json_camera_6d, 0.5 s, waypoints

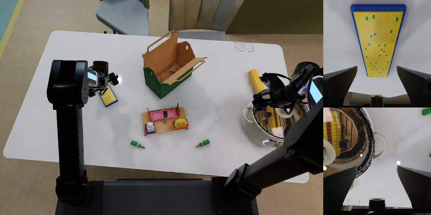R 390 -5 745, -9 26 96, -99 8 -12, 68. L -302 -110 991, -26 -4 97, -86 47 -21, 80. Camera 912, 0 -40 -92
{"right": {"position": [0.390, -0.005, 0.745], "rotation": [0.104, 0.963, -0.249, -0.990, 0.078, -0.115], "gripper": 0.068}, "left": {"position": [-0.302, -0.110, 0.991], "rotation": [0.450, 0.880, 0.152, -0.855, 0.474, -0.210], "gripper": 0.080}}

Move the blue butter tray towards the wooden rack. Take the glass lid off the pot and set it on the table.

{"right": {"position": [0.507, -0.003, 0.757], "rotation": [-0.270, 0.962, -0.050, -0.958, -0.263, 0.117], "gripper": 0.069}, "left": {"position": [-0.302, -0.110, 0.991], "rotation": [0.450, 0.880, 0.153, -0.855, 0.474, -0.210], "gripper": 0.081}}
